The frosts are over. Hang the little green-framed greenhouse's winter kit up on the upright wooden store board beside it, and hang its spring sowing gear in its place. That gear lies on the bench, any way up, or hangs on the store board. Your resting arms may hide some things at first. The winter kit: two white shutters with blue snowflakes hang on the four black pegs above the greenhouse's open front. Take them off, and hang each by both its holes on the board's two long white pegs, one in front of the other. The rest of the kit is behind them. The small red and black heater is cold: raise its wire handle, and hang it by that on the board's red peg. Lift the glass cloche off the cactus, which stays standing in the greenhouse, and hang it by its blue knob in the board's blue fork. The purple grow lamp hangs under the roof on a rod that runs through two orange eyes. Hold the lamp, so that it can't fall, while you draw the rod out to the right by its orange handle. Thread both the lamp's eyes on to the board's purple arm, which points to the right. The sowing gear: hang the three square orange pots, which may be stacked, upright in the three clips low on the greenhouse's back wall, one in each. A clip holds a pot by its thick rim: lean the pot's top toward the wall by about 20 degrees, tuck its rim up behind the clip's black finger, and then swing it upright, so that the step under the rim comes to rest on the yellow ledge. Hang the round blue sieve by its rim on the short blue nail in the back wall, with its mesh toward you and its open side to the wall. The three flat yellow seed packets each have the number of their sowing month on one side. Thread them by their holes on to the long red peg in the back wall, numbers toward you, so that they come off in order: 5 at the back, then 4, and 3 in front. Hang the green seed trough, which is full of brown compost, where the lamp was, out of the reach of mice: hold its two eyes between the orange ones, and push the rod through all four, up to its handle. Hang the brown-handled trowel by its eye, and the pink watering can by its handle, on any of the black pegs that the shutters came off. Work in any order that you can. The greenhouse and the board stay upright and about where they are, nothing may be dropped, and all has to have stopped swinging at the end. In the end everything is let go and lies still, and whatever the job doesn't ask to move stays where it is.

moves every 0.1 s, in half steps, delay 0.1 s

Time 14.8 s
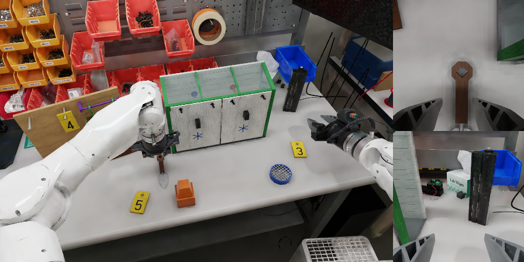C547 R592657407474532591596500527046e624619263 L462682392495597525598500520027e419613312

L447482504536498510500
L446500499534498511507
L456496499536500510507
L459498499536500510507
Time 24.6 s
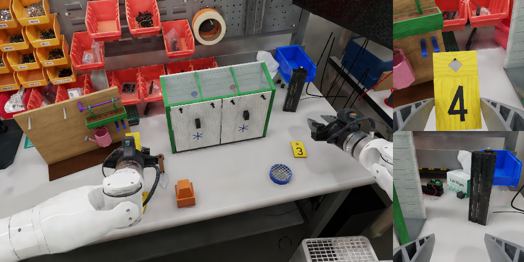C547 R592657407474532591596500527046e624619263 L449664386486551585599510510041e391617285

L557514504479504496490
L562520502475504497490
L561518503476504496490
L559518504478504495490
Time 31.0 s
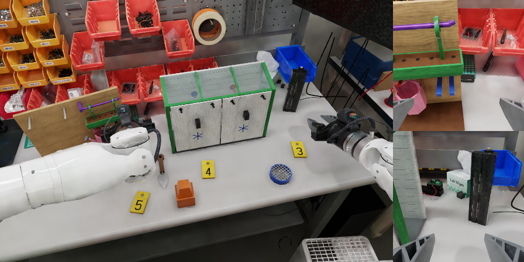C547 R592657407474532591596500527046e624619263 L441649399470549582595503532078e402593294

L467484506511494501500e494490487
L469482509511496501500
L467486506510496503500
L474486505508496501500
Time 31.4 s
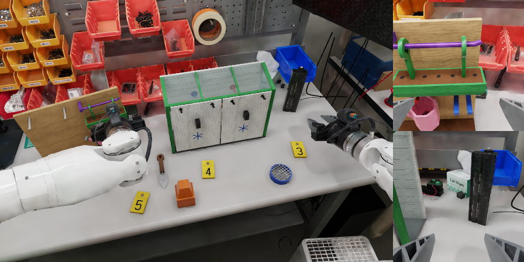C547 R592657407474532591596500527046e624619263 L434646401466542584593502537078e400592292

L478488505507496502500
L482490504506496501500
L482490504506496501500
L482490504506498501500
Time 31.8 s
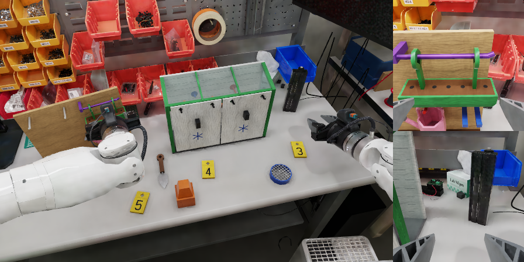C547 R592657407474532591596500527046e624619263 L430644402464538585592501539078e399593291

L482492504506498501500e501488494
L484492502e502486496
L491494502
L496498501
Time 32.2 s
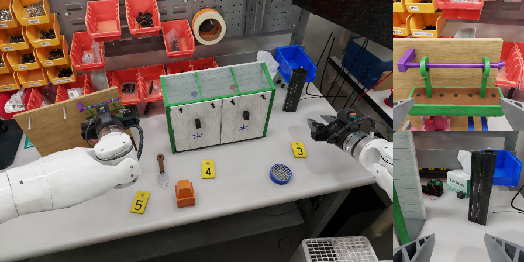C547 R592657407474532591596500527046e624619263 L427643402463535586592500539078e399592290

hold
hold
hold
hold
hold
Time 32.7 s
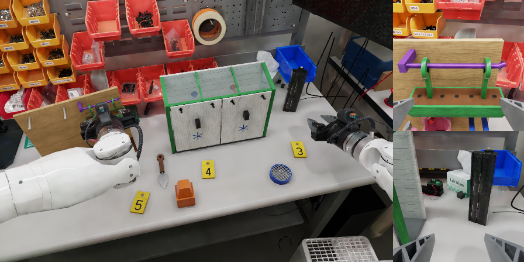C547 R592657407474532591596500527046e624619263 L427642402463535586592500540078e399591290

hold
L495504509500498500493
L491508517500498500493
L494510518500500500495
L494510515500500500510
L494508512500500500511
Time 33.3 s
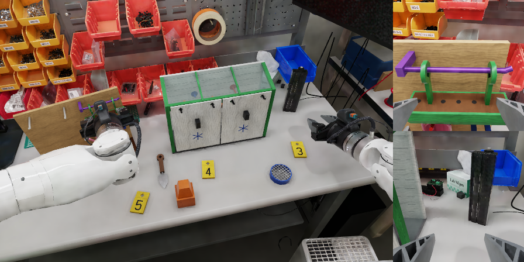C547 R592657407474532591596500527046e624619263 L425643405462535586591500541073e399592290

L494508512498502501507
L497506512
L496506511
L497506510
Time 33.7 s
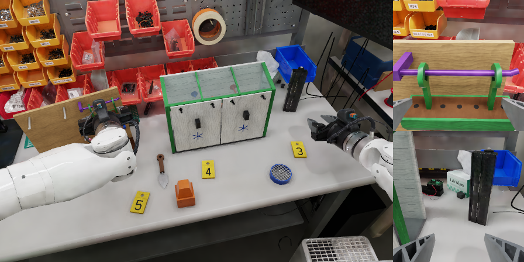C547 R592657407474532591596500527046e624619263 L424644408463535586592500540082e400592291

L499506506
L501504502
hold
hold
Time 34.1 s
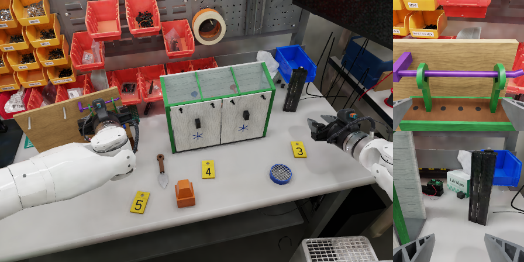C547 R592657407474532591596500527046e624619263 L423645408462535586592500540082e400593291

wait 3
L499504508
L497506512
L493504513
L493504513
L493504513
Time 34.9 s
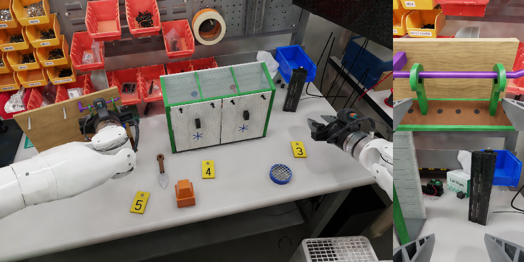C547 R592657407474532591596500527046e624619263 L423646411463535586592500540082e400593292

L493506513
L495504509
L497502505
hold
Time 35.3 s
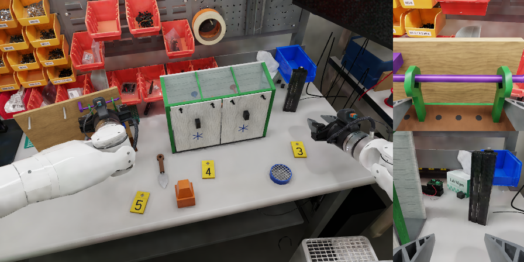C547 R592657407474532591596500527046e624619263 L422647413463535586592500540082e401594293

hold
hold
L500500500500500500460
L500500500500500500460
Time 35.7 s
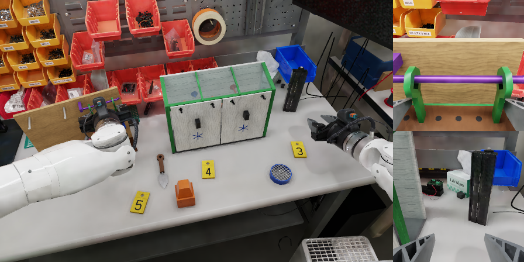C547 R592657407474532591596500527046e624619263 L422647413463535586592500540079e401594293

L500500500500500500460
L500500500500500500460
L500500500500500500460
hold
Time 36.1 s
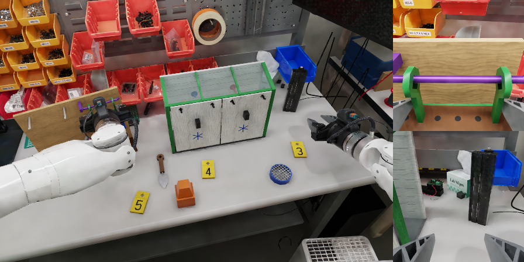C547 R592657407474532591596500527046e624619263 L422647413463535586592500540077e401594293

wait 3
L501496502
L504494502
L509494505
L512496506
L512496506
L512496506502498496490
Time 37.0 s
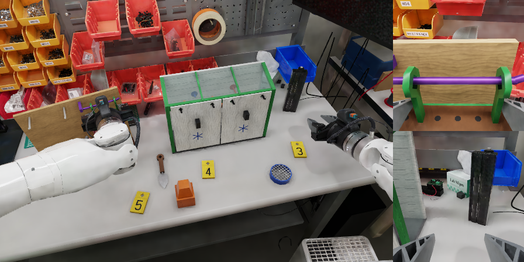C547 R592657407474532591596500527045e624619263 L423647414463535586592501540077e402593295

L512494506503500495490
L513494507503500495490
L513494507503500495490
L511494504
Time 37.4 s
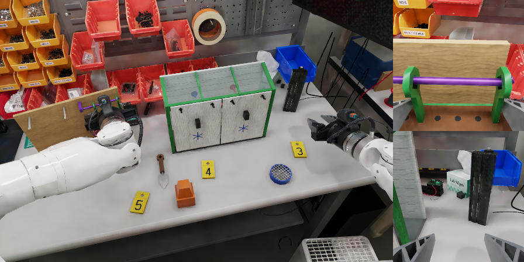C547 R592657407474532591596500527045e624619263 L425646415463535586592498540077e403594296

L511496504
L514498504
L516496508
L513496507
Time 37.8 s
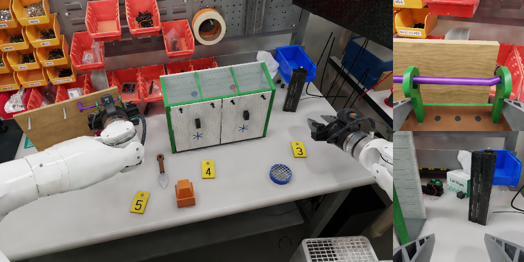C547 R592657407474532591596500527045e624619263 L428646416464535586592497540077e404594297

L513496507
L515496506
L516496508
L516496508
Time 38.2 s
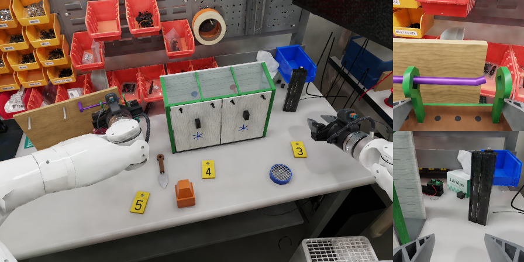C547 R592657407474532591596500527045e624619263 L430646417464535586592497540077e406593299

L515496506
L511496504
L512496506
L512498506
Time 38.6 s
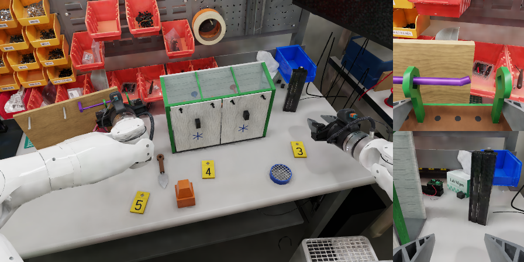C547 R592657407474532591596500527045e624619263 L433646418464535586592497540077e408593301

L516496508
L513496507
L515496506
L515496506
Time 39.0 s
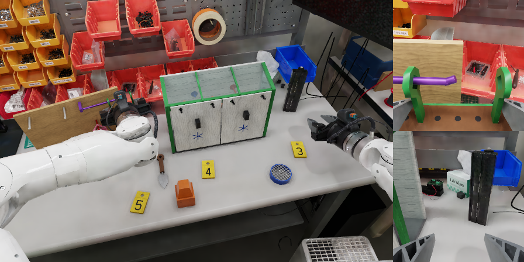C547 R592657407474532591596500527045e624619263 L436646419464535586592497540077e410593303

L515496506
L513496507
L513496507
L512496506
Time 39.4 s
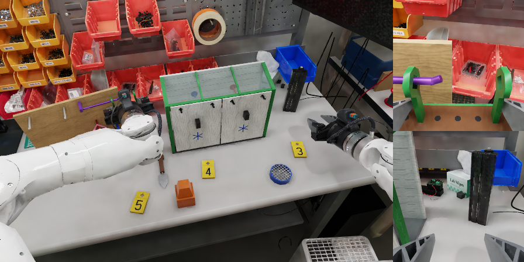C547 R592657407474532591596500527045e624619263 L438646420464535586592497540077e413593304

L511498504500500503490
L509500505498500507490
L511498504
L508496504
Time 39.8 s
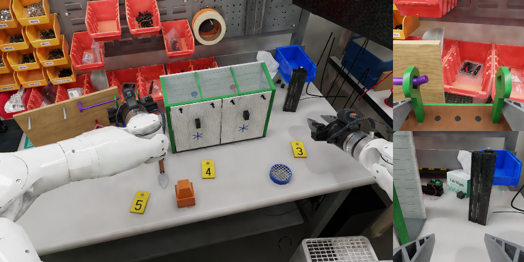C547 R592657407474532591596500527045e624619263 L441646421463535586592500539077e415593306

L510496503500504500490
L512494503499508498490
L508494501
L512494503502508499490
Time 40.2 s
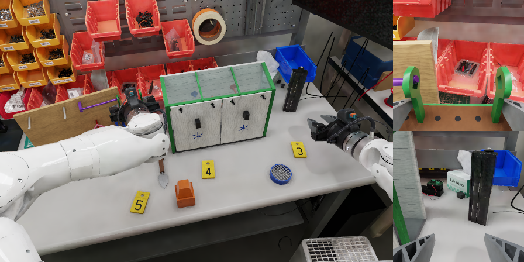C547 R592657407474532591596500527045e624619263 L442646422465535587593501537077e415593306

L514496502502512499490
L513496500500514500490
L513496500500516500490
L507494499502510499490
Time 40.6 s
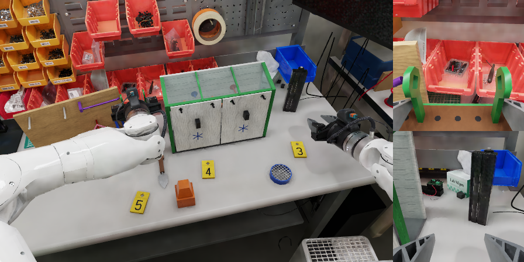C547 R592657407474532591596500527045e624619263 L446646422474536590596500528077e413593304

L499494498
L500494500
L500494500
L500494500
L500494500
L498496501
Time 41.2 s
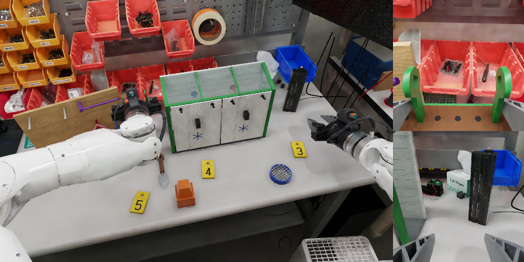C547 R592657407474532591596500527045e624619263 L446646422476535590597500526077e411593303

hold
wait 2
L501508472503502498490
L502520445508504494490
L504532428507506492490
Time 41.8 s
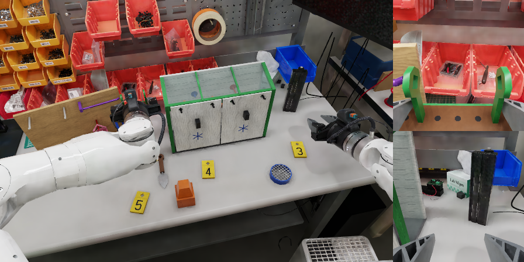C547 R592657407474532591596500527045e624619263 L446646419477533592597497525077e409593301

L503526449503504495490
L499524450506504495490
L495526442509508493490
L493542429507508492490
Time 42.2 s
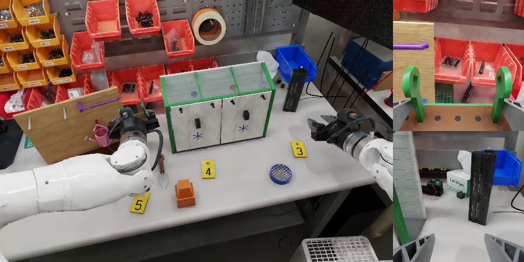C547 R592657407474532591596500527045e624619263 L446649408482528594597491521077e402596295

L494532451503506495490
L488536456505508496490e461534460
L474536451509512495490e450544440
L466554440506514495490
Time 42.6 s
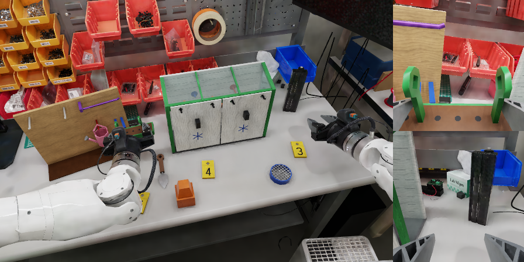C547 R592657407474532591596500527045e624619263 L444654398489522597598486514077e394601287

L478536459502508496490
L468538466500510500490
L461534467501518502490
L438548460498516504490
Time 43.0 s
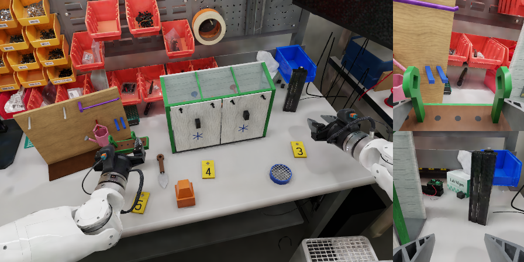C547 R592657407474532591596500527045e624619263 L439661390500519598599485503077e387607274

L455530475500508503490
L453528473498508504490
L457528465496516508490
L437538458493514508490
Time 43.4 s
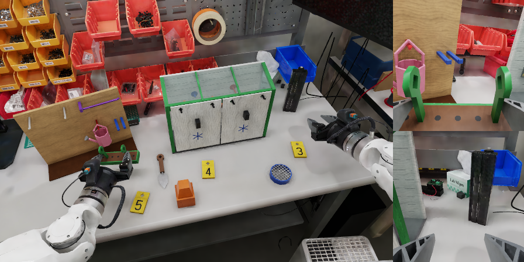C547 R592657407474532591596500527045e624619263 L431667384510520598599488492077e382614256

L456522473495508504490
L460520468494506505490
L464520454493514511490
L449524448493512511490
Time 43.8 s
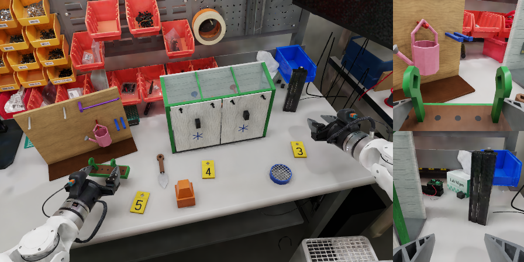C547 R592657407474532591596500527045e624619263 L424673376518525595598493483077e383621238

L461516467495506507490e513506452
L470516468495504504490e512496463
L477516462494508505490
L472520461492506506490
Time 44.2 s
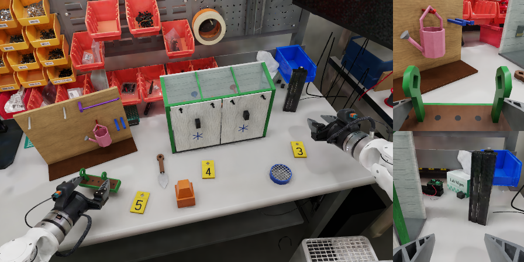C547 R592657407474532591596500527045e624619263 L418677367524530592597497476077e386625226

L478514472497504505490
L483512475497504505490
L488510481
L491510492
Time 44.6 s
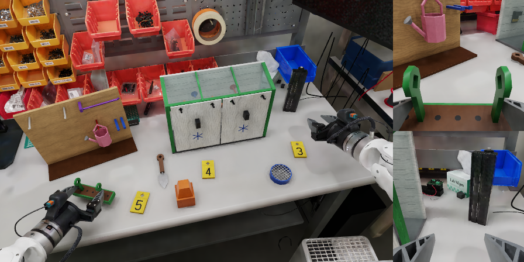C547 R592657407474532591596500527045e624619263 L414680361526534590596500472077e388625221

L495514497
L496520495
L498520497
L499520496498502501490
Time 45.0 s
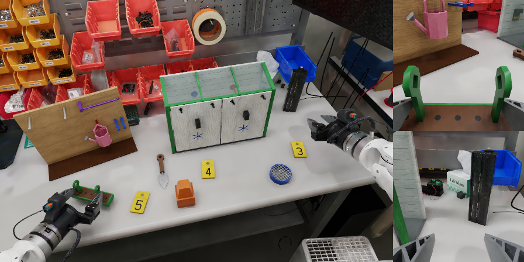C547 R592657407474532591596500527045e624619263 L413682361526534590596500472077e388625220

L499520496
L499514498
L499508498
hold
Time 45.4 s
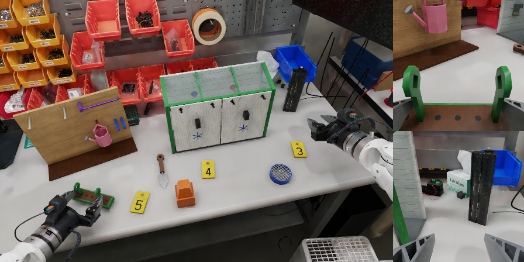C547 R592657407474532591596500527045e624619263 L413684360526534590596500472077e388625221

hold
L500502500497500500514
L500502500497500500506
L500500500500500500506
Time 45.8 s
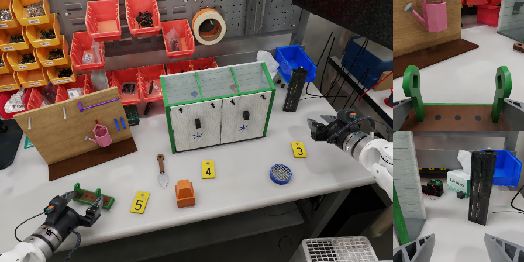C547 R592657407474532591596500527045e624619263 L413685360526535590596500472079e388625221

hold
L502504499
hold
L493490472
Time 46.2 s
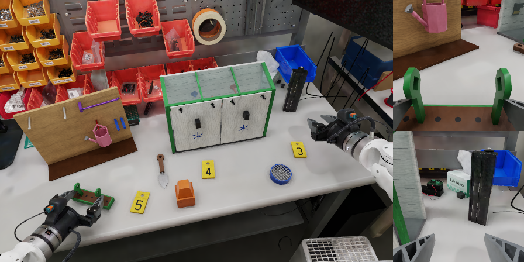C547 R592657407474532591596500527045e624619263 L413685360526535590596500472082e388625220

L486476447
L483474455
L485448481496490498500
L486422496489482496500
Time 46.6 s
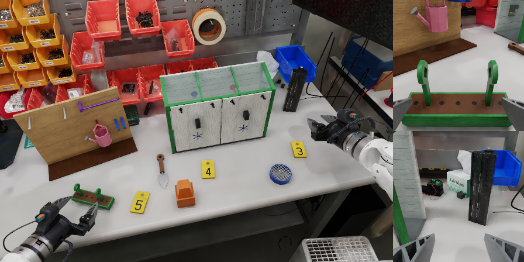C547 R592657407474532591596500527045e624619263 L411682352525537589596499473082e392625213

L495400532488474494493
L500408561485470494493
L513416584486472496495e444488603
L513426591485472497500e437466636
